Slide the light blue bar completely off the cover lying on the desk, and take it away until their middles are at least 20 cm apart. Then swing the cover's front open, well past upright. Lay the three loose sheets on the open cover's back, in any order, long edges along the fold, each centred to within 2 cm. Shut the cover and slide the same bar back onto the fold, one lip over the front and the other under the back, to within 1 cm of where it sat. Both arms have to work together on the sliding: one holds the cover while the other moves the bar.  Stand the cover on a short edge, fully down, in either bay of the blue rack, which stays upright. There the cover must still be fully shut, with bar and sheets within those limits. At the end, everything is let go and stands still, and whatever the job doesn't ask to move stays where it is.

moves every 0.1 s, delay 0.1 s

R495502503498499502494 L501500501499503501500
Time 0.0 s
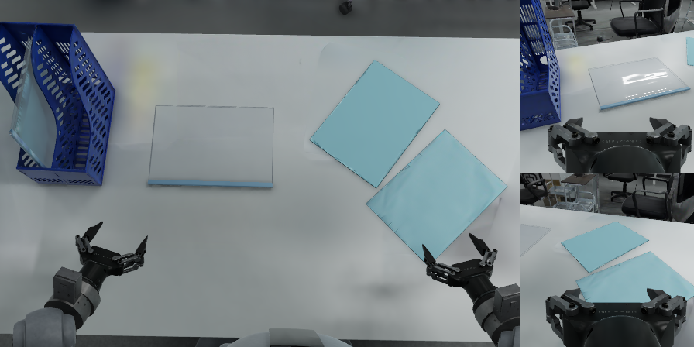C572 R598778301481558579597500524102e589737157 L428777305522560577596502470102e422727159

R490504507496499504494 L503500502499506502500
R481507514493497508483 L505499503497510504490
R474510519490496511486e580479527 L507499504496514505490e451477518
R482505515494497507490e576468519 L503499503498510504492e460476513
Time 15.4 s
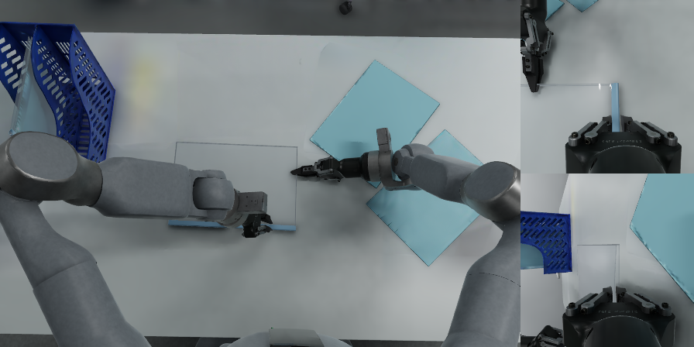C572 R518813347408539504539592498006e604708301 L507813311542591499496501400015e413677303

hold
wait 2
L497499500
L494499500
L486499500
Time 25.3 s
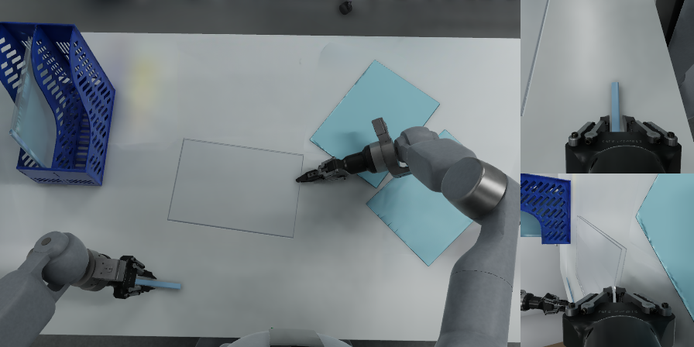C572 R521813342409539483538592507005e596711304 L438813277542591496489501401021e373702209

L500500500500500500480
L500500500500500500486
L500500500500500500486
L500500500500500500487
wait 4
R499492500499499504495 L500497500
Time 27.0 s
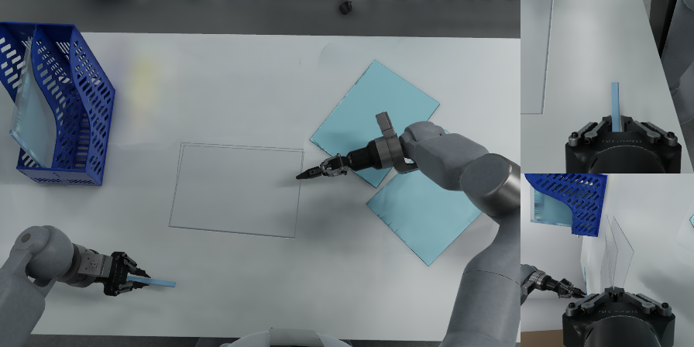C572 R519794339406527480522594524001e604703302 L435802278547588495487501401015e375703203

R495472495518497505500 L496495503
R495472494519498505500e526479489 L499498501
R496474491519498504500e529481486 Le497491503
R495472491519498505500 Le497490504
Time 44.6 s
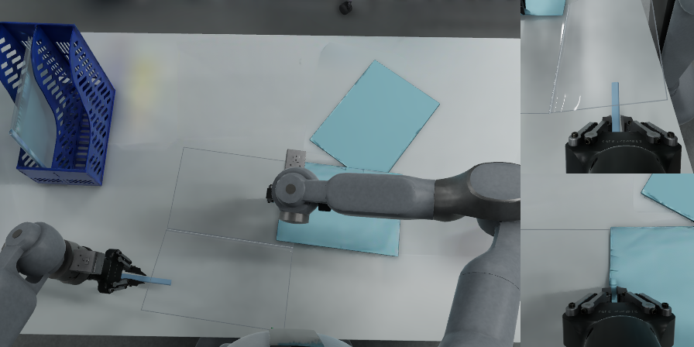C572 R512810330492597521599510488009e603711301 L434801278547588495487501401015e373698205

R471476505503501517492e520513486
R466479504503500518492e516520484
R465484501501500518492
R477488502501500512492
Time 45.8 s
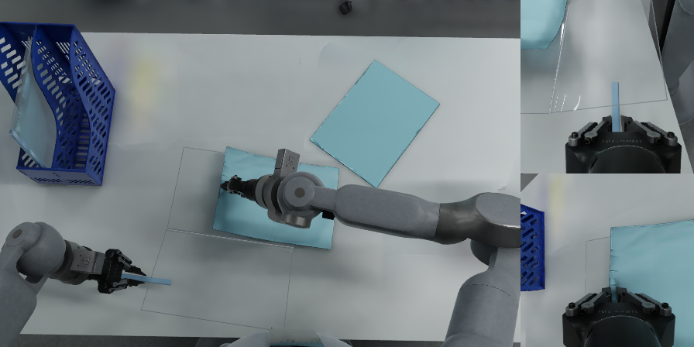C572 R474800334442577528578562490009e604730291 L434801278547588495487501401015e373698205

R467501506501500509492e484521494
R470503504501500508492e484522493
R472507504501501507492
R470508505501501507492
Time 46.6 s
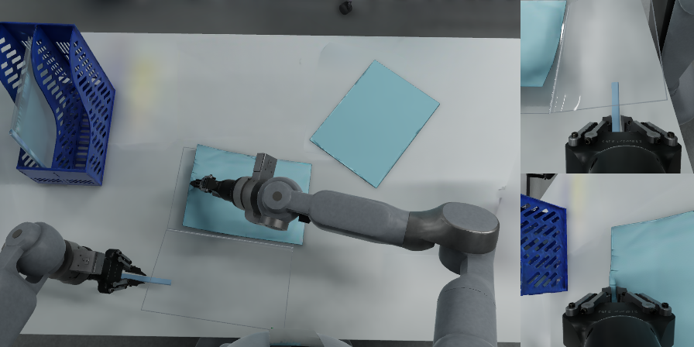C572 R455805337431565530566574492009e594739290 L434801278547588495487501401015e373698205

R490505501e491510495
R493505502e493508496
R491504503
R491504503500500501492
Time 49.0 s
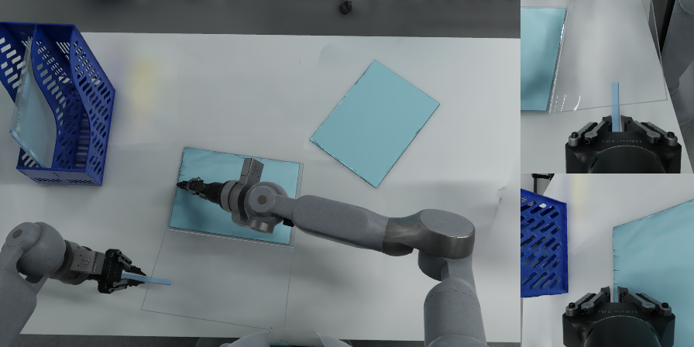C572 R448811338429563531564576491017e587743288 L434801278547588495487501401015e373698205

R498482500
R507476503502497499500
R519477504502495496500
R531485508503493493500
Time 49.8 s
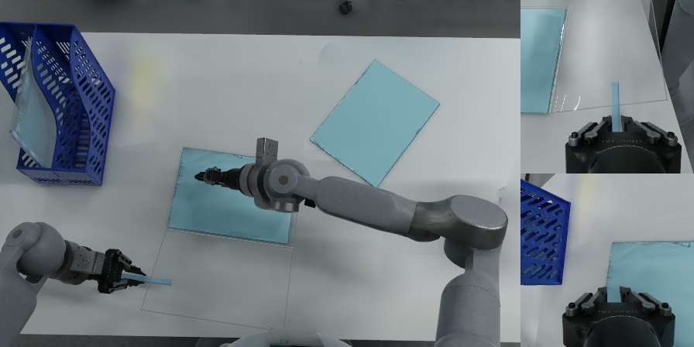C572 R464802340434572522575566509020e598733292 L434801278547588495487501401015e373698205

R534496509504492492500
R534496508504491492506
R536497506504490491506
R535497508504491492500
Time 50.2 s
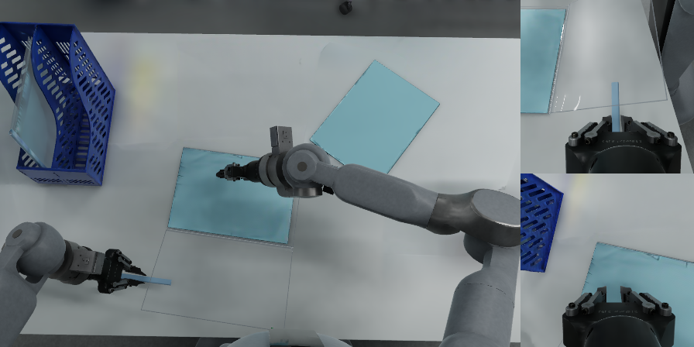C572 R479801342440578517580556522024e605726293 L434801278547588495487501401015e373698205

R534497507504491492500
R536498507504490491500
R534497508504491492500
R535496508504491492500e512468506
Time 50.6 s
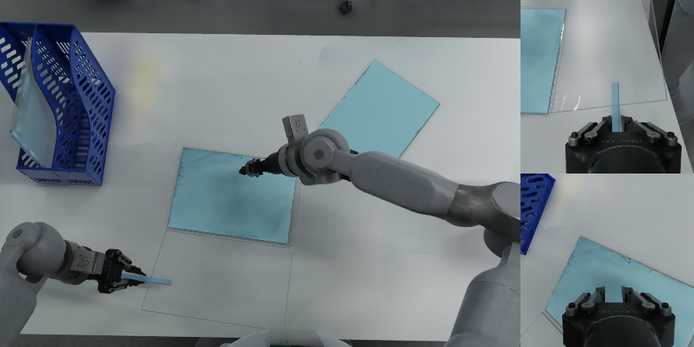C572 R492800345448584514582545537025e610717294 L434801278547588495487501401015e373698205

R537497507504491491500e511464507
R537497509504491491500
R535498507504491492506
R537498507504491491506
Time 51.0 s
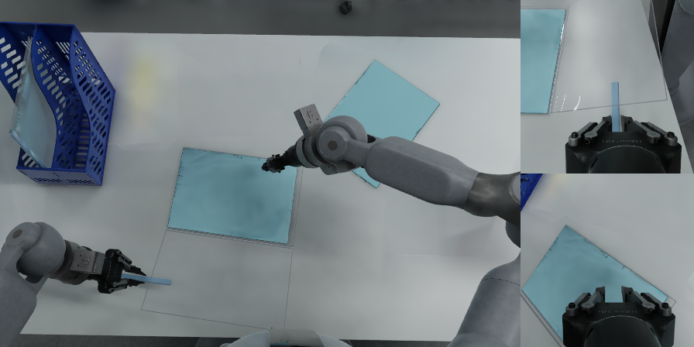C572 R508799347457590511580532552029e614701297 L434801278547588495487501401015e373698205

R537497508504491491500e499446509
R537497509504491491500e496448508
R538498508504490490500
R536498509504491491500
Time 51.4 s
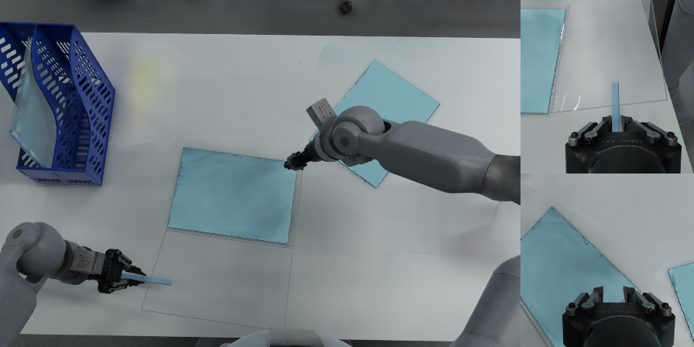C572 R520798349466593511575520563031e613686299 L434801278547588495487501401015e373698205

R535498508504491491500
R537498507504491491500e493466500
R535497507504491492500e494469499
R535501507504491492505
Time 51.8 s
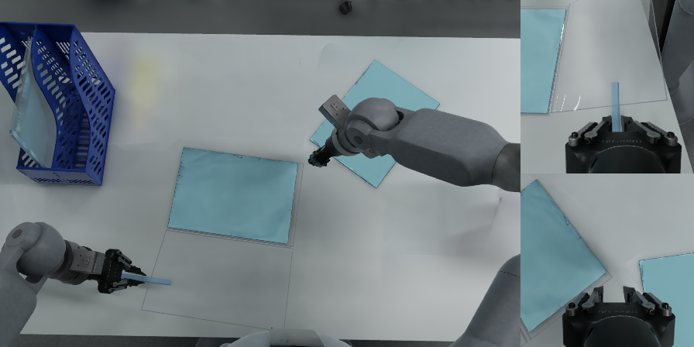C572 R535797352476596512568508573031e612675299 L434801278547588495487501401015e373698205

R534505505503492492505
R527505503501495494500
R520509503501498497500e492488502
R516514504e489489504
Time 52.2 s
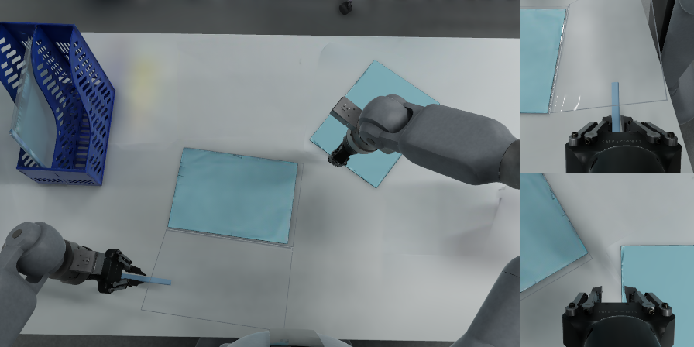C572 R546801354482598513561500579035e611670299 L434801278547588495487501401015e373698205

R515515502
R512512502
R508510501e489494504
R505507499e484488505
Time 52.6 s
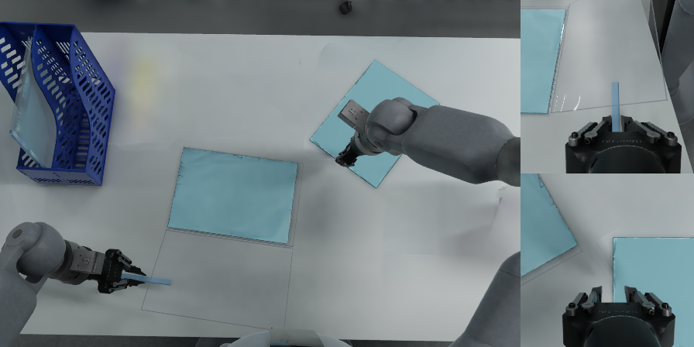C572 R549805354482598513561501579035e608668300 L434801278547588495487501401015e373698205

R506504501
R505504502
R505505501e489494504
R504506500e486493504
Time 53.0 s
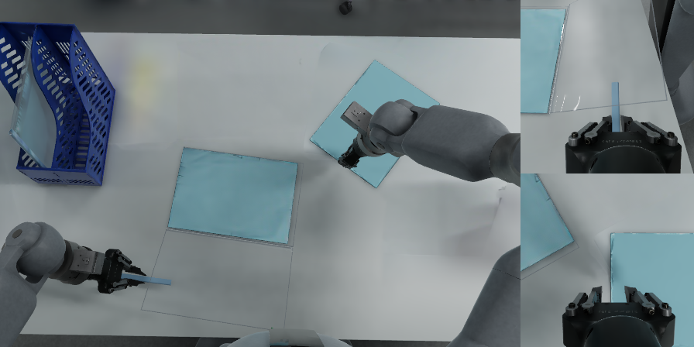C572 R551808354483598513561500579035e604666301 L434801278547588495487501401015e373698205

R506505501
R505504502
R503503500
R501502499e495498501
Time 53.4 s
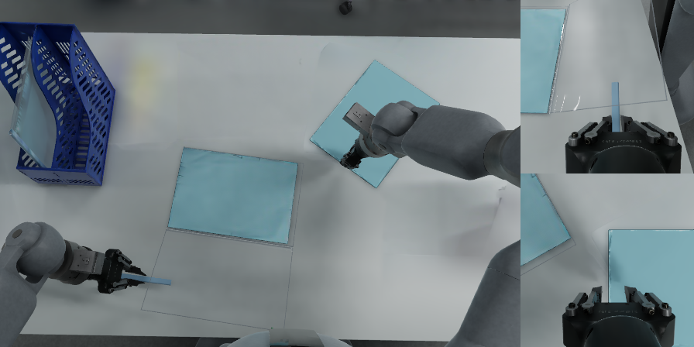C572 R552809355483598513561500579035e601665302 L434801278547588495487501401015e373698205

Re495497501
hold
hold
hold
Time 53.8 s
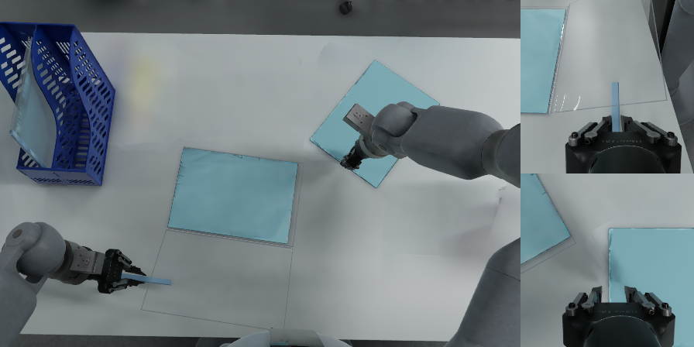C572 R552809355483598513561500579035e600665303 L434801278547588495487501401015e373698205

R500504500
R499508500
R500510500
R499509499
R500507500e492502504
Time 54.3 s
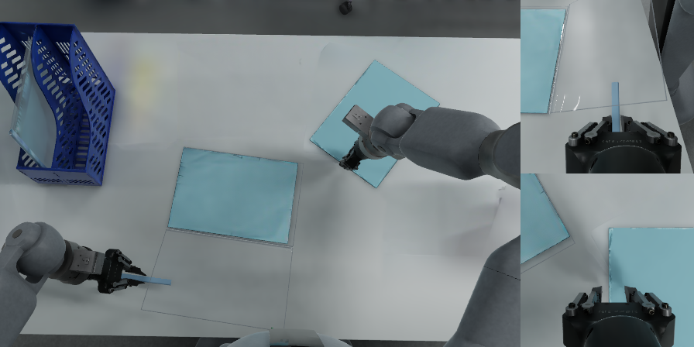C572 R552812355483598514561500579035e599666303 L434801278547588495487501401015e373698205

R500507499e492502504
R501507499
R500505500499500499487
R500504499499500499487
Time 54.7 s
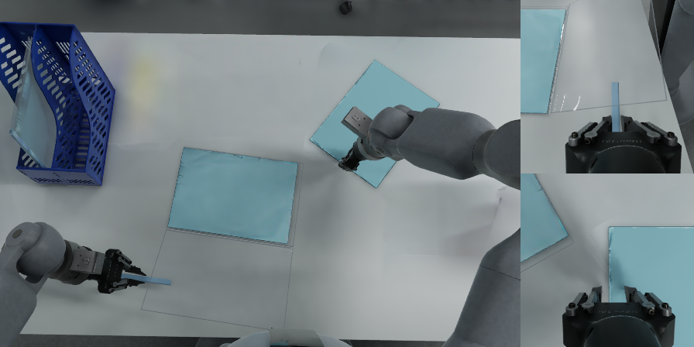C572 R552814355483598513561500579032e598667304 L434801278547588495487501401015e373698205

R501503499500500500480
R501503498500500500486
R501503498499500500480
R501503498499500500486
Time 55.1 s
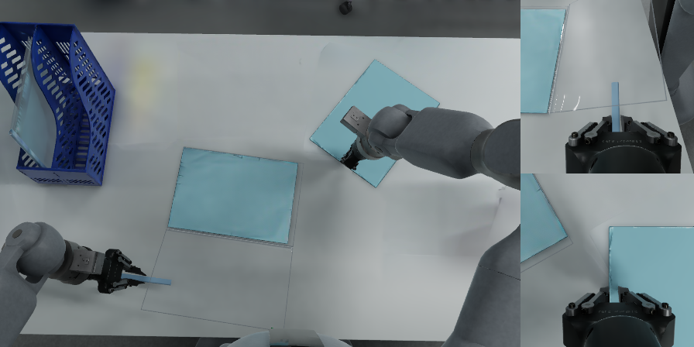C572 R551814355483598513561500579009e597667305 L434801278547588495487501401015e373698205

R502503499500500500492
R501502498500500500492
R501502498500500500492
R501502498
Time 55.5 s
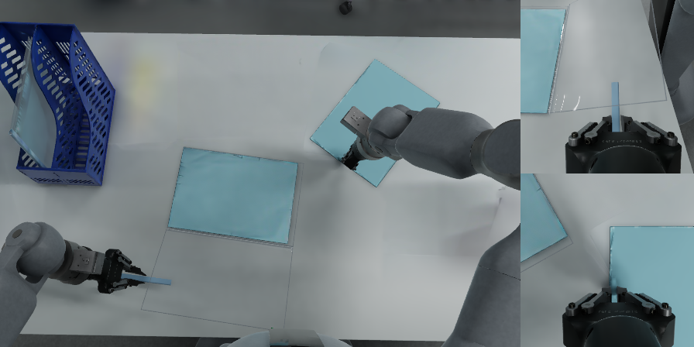C572 R551814355483598513561500579009e598667304 L434801278547588495487501401015e373698205

R501501498
R501501498
R501501499
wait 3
R499497498
R498493497499501500492
R493483495499504501492
R487474497500506502492
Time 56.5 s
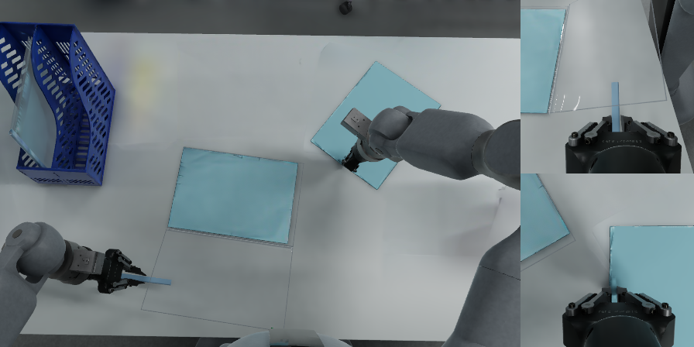C572 R552813353484598512563501577009e599666303 L434801278547588495487501401015e373698205

R479466495500510505492
R475464491499513506492
R474468488498515507492
R472471488499516507492
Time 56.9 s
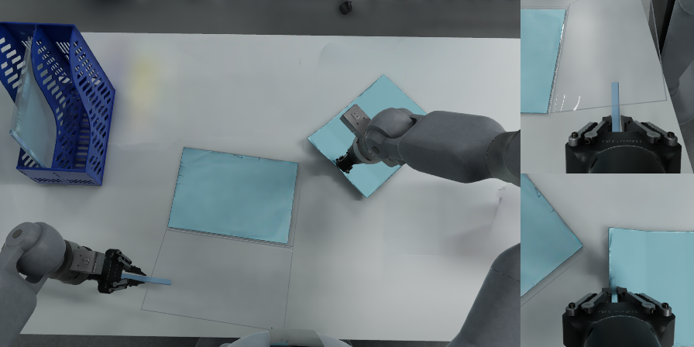C572 R543801347479597513579509561009e603659300 L434801278547588495487501401015e373698205

R473478487499516507492e503486493
R472481487499516508492e501489495
R476487487498516507492
R475490487498517507492
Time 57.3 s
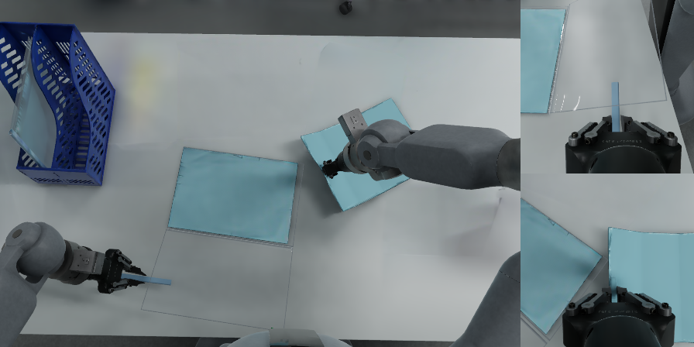C572 R535796342474595515589518542009e605657298 L434801278547588495487501401015e373698205

R475492488498517507492
R474494485498517507492
R476495486498517507492e521525497
R476496486498516507492e526533496
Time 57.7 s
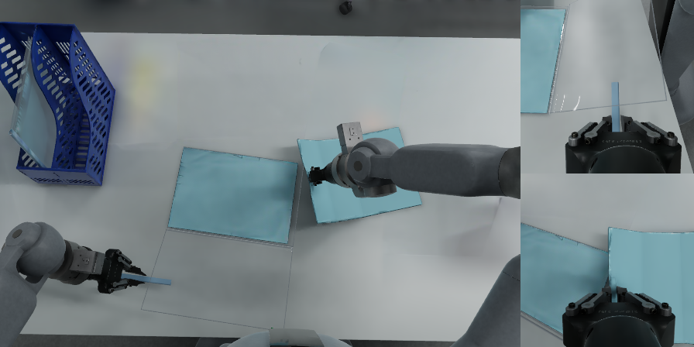C572 R527795336471594520595526517009e608661297 L434801278547588495487501401015e373698205

R475496486497518509492
R474495486498517508492
R469496491499513508492e511536500
R462497494499510509492e510547501
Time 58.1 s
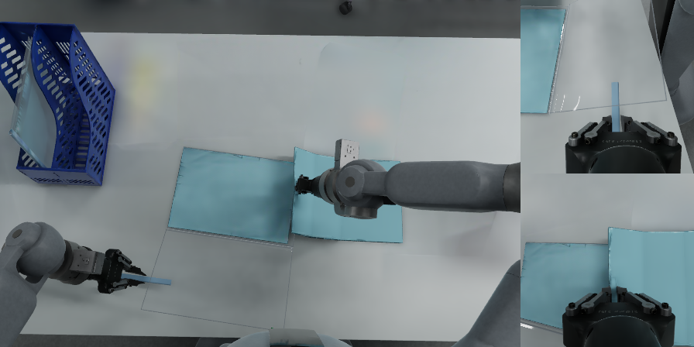C572 R516795330466591525592537492009e613674297 L434801278547588495487501401015e373698205

R460499500499506510492
R459499503501502509492
R461499509502501508492e495539503
R474498506501500505492e503539497
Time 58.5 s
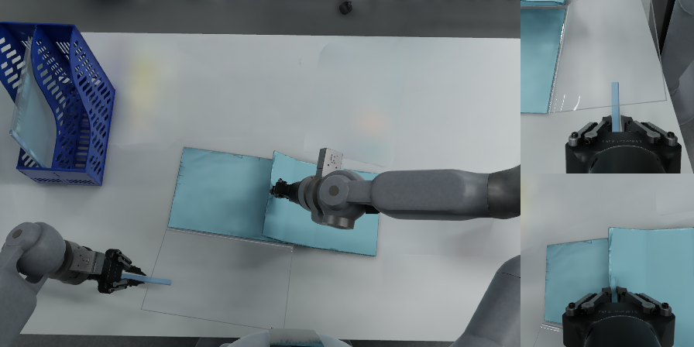C572 R501796330457586526588547490009e613688299 L434801278547588495487501401015e373698205

R475499507500502506492
R467498510501502508492
R461499509502501508492e489537500
R474498508502500505492e496535496
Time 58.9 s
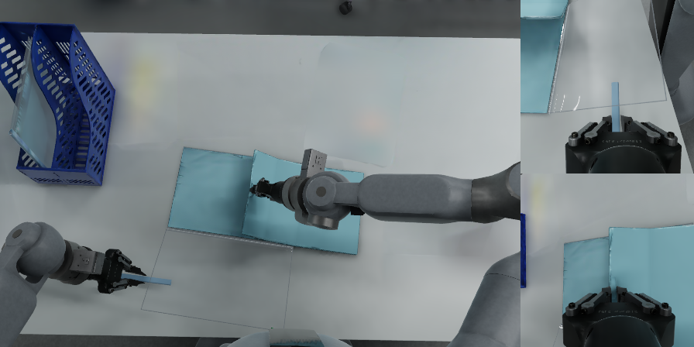C572 R490797332450582528583554489009e611701299 L434801278547588495487501401015e373698205

R473499506500501506492
R466498510501501508492
R461499509502501508492e483532499
R475499508502501505492e490528496
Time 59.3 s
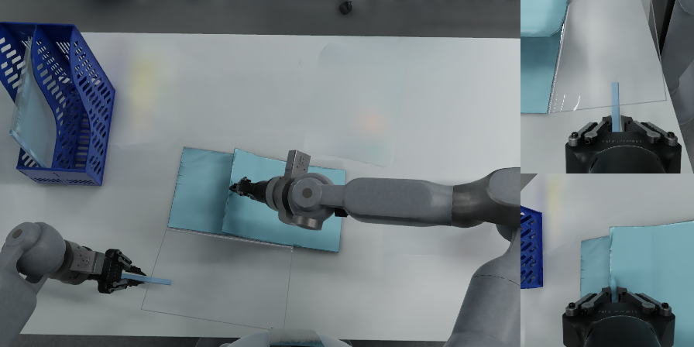C572 R477799333443577529578562490009e606712299 L434801278547588495487501401015e373698205

R474501506500501506492
R467501510501501507492
R468502508501501507492
R469506509501501507492e483528494
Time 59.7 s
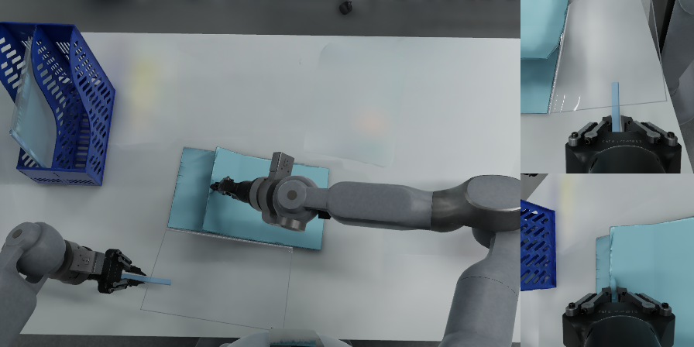C572 R466801334436571529572569491009e600722298 L434801278547588495487501401015e373698205

R469509510502501507492e481531492
R479507507500501505492
R483506507500501504492
R482504510501501504492
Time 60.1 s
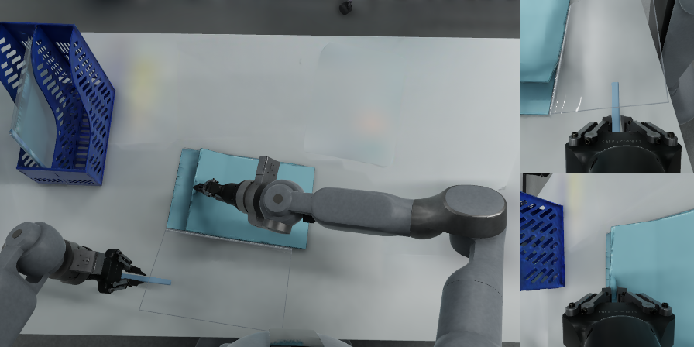C572 R457805335431566530567574491009e594730296 L434801278547588495487501401015e373698205

R482506507501501504492
R489503507e492511496
R493504506e493510495
R492503507
